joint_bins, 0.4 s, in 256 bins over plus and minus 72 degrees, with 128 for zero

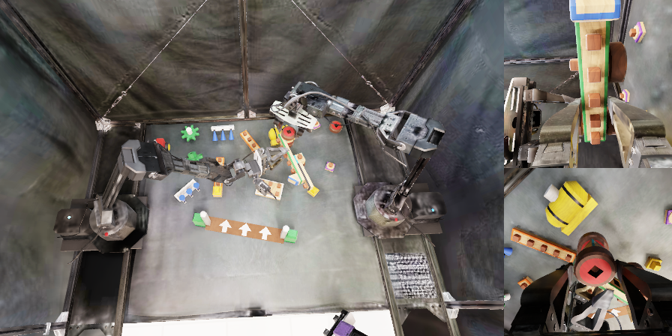R joints -38 11 0 0 77 86, 253 -141 156, 0 2 -100, -53 -85 -2, 51. L joints 18 35 17 -2 -51 92, 192 -127 125, 31 -95 -3, 0 3 -100, 31. Camera -276 10 1033, 42 -2 -91, -5 -100 0

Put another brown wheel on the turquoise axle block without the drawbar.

128 128 129 128 127 128 64 128 128 128 128 128 128 0
